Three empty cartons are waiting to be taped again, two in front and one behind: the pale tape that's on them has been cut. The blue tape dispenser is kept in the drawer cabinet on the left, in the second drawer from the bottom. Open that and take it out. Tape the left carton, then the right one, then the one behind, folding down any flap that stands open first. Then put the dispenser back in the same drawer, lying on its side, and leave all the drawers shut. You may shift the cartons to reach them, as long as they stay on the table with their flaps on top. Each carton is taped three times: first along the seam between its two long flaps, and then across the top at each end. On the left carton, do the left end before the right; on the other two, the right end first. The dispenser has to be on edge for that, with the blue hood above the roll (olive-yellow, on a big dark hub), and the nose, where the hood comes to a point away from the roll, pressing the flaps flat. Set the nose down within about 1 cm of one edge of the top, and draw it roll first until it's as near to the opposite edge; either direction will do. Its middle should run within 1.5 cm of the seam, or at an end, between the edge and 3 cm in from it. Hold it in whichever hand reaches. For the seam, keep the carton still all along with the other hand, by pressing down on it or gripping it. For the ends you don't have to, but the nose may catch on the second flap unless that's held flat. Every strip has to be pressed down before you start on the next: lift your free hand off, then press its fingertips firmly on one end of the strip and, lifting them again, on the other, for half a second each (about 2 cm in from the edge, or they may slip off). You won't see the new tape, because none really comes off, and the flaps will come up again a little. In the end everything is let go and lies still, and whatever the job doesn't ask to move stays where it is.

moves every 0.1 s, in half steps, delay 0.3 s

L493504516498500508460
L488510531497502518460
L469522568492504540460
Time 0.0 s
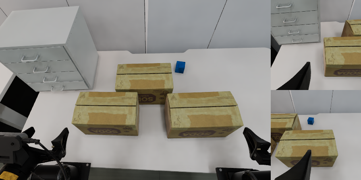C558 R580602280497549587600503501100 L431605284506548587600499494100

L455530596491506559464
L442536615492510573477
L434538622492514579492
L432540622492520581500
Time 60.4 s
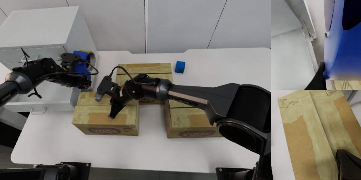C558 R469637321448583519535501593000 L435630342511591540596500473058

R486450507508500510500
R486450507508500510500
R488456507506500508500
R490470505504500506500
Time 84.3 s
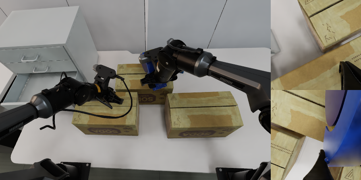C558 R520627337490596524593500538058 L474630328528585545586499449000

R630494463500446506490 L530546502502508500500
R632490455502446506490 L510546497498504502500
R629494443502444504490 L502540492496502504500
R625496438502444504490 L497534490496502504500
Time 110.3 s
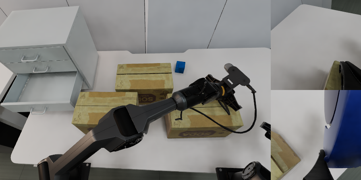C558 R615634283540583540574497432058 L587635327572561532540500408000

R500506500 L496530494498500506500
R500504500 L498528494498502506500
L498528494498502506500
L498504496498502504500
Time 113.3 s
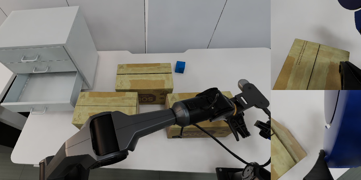C558 R604632287526587542583502444058 L572622301561577519530500405000

R365488523483460515490 L332470509493482512500
R359488521490462507490 L332472505495482510500
R355486521496462502490 L332476503496482508500
R349484518506464498490 L330478501498480506500
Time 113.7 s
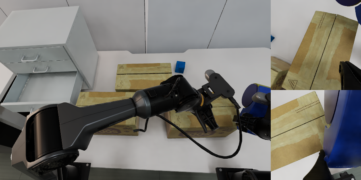C558 R581628292504592538595508469058 L545616303553582521538499408000

R347484516514464497490 L330482499500478504500
R345490514520468495490 L344486496502480502500
R343498514522470493490 L360492495502482502500
R370506513518478493490 L404498497502488504500
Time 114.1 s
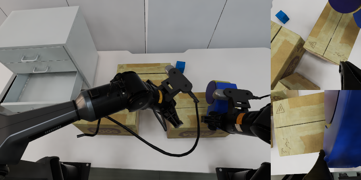C558 R556627295496592538599508493058 L517610303549583526548498413000

R396510509516482493490 L440504497500492504500
R444504509512492495490 L468506500500496506500
R478500507508498496490 L482508499
R496494506 L486508501
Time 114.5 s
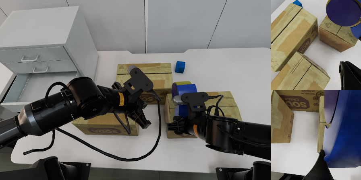C558 R532629297494589545600503509058 L500608303548582531556498417000

R502494506 L488508499
R504494506 L488508499
R504494506 L488508499
R504494504 L492506498
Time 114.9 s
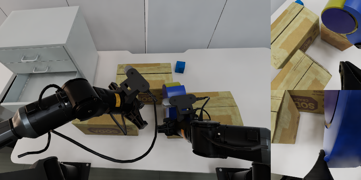C558 R529630297494588547599502510058 L499607303548582532556499417000

R504496502 L494504500
R506498502
R504500500
hold
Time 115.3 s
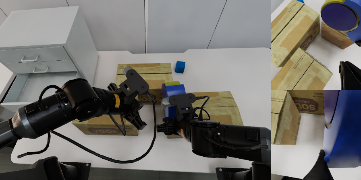C558 R529629298493588548599502511058 L498608302546583531556500417000

hold
hold
hold
R500506500
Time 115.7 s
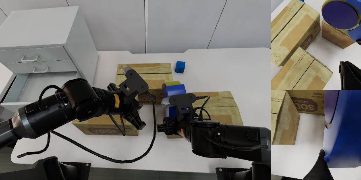C558 R529629298494588548599501510058 L498608302546583531556500417000

R502512500
R502524500
R504536498500500496490
R502538496
R500534496
R498524498
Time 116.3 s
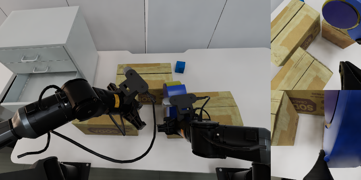C558 R530631298496587548600500509058 L498608302546583532556500417000

R498518498
R499512510504496502490
R501508520510496501490
R502504534516496503490
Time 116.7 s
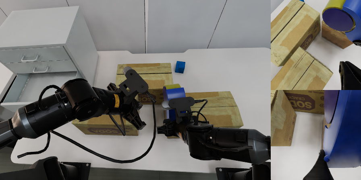C558 R530635298497587549600499509058 L498608302546583532556500417000

R502502546520496503490
R501504550514496501490
R501506552508496502490
R501508550496494498490
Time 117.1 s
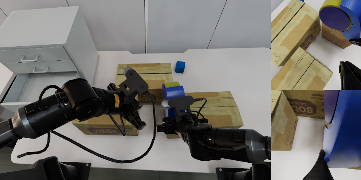C558 R530634303494583556599499511058 L498608302546583532556500417000

R499506550488494499490
R497506550482492497490
R494508548478494499490
R494508548482494501490
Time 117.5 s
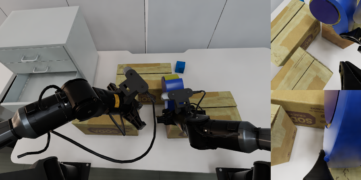C558 R530635312494582558599499513058 L498608302546583532556500417000

R492506548486494503490
R492504546492494504490
R492502544496494504490
R494502540498494504490
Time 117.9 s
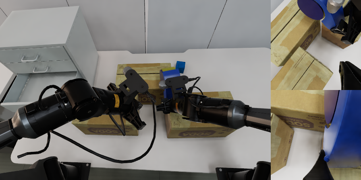C558 R530635320495587550599498514058 L498608302546583532556500417000

R494504538498496504490
R494502536500496506490
R492502536500496506490
R492502538500496506490
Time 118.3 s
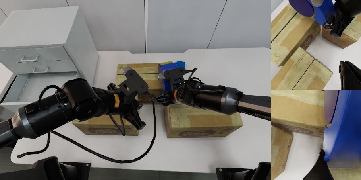C558 R530635328494588547598497517058 L498608302546583532556500417000

R492502538
R494502536
R494502536
R494502532498498504490
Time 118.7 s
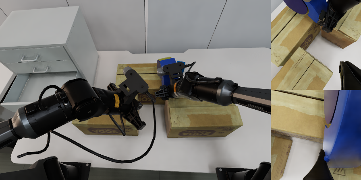C558 R530635333493588548598498519058 L498608302546583532556500417000

R493502526
R495498516
R496496508
R498484504
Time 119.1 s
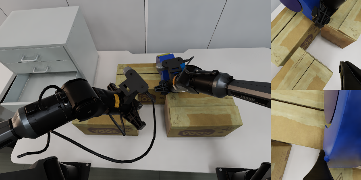C558 R530636338492588547598498520058 L498608302546583532556500417000

R498472502
R498466502
R498460502502500506490
R496470502502500506490
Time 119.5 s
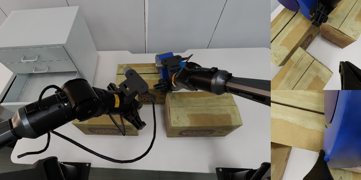C558 R530635340493589546598498521058 L498608302546583532556500417000

R496480502502500506490
R496486502502500506490
R496488502502500506490
R496488502502502506490
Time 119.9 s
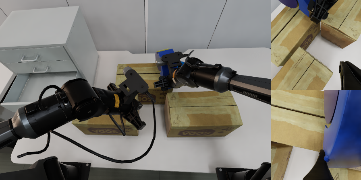C558 R530631340492588546598498521058 L498608302546583532556500417000

R496490502500502506490
R498492502
R498494502
R498496502
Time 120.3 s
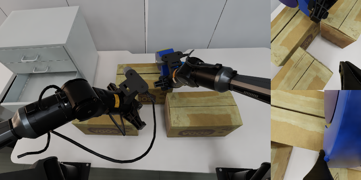C558 R529631340492588546598498521058 L498608302546583532556500417000

hold
hold
hold
hold
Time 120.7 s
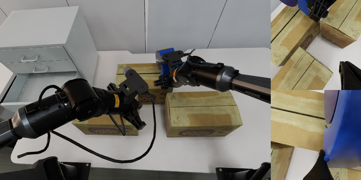C558 R529630340491588546598500520058 L498608302546583532556500417000

R518494505 L516508499498504500500
R537490512498498498490 L534518500498506502500
R581490522492496494490 L574542498496512506500
R616492528488494491490 L610558498494518506500
R636510529481492487490 L636570497494522506500
R640524527479490487490 L644578495496522506500
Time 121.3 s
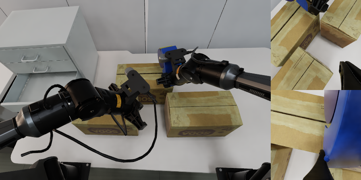C558 R535628342491589546598500521058 L501612302544585529554500416000

R607530519482490491490 L632582493498518502500
R577532512482490493490 L614582492498516500500
R536524502488494497490 L574572494498510500500
R512516497492496498490 L544562494
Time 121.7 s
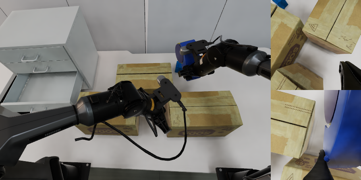C558 R558629348494593538597496524058 L521625302542588521544501410000

R502512496 L520548495498502500500
R498512494 L508540494498502502500
R498512494 L504530492
R498512494 L502524492496500502500
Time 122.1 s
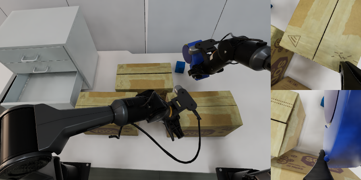C558 R562631349495594534596496527058 L529636301541589519540501408000

R498510496 L502520492
R498506496 L502520492
L502518492
L502516492
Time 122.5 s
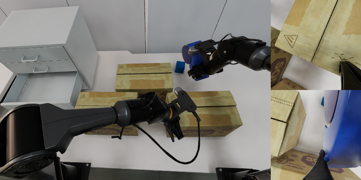C558 R562632349494594533596496527058 L529637301541589519540501408000

L506494498498500500500
L508474502500500498500
L510456534504494492500
L511440564507488488500
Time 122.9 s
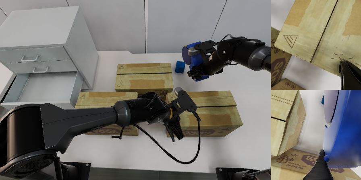C558 R562632348495594532596496527058 L530637301541589518540500409000

L510448610511478481500
L503466640513470479500
L501496630511474481500
L503514606511480483500
